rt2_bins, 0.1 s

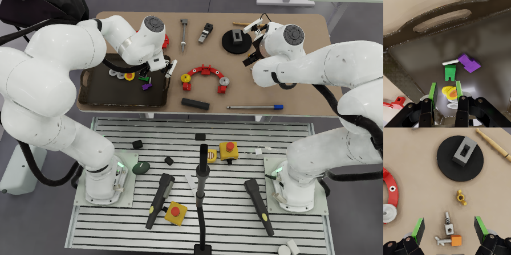R 468 -225 107, 45 17 -88, 60 -79 16, 88. L 404 255 62, 12 26 -96, -98 21 -6, 36. Camera -313 9 1073, 41 2 -91, 4 -100 -1

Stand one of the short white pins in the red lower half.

0 128 128 128 128 128 128 0 127 128 126 132 130 123 149
